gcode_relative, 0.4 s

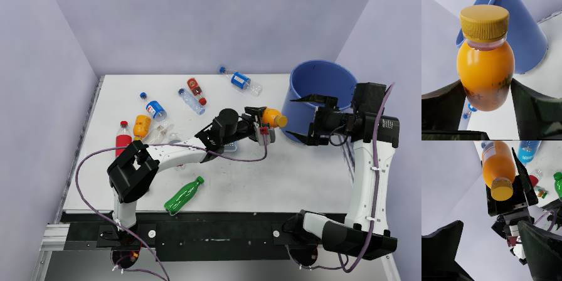R 259 -227 352, 59 52 -62, -77 12 -63, 86. L 337 -179 244, 40 -92 -5, -61 -23 -76, 63. Camera -174 15 951, 51 0 -86, -1 -100 0

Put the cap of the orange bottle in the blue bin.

T1 G91 G1 X0.2 Y-5.3 Z-1.1 A-0.7 B1.0 C-1.4 S86.0
T2 G91 G1 X1.1 Y-3.6 Z-4.2 A0.4 B-0.1 C1.5 S22.8
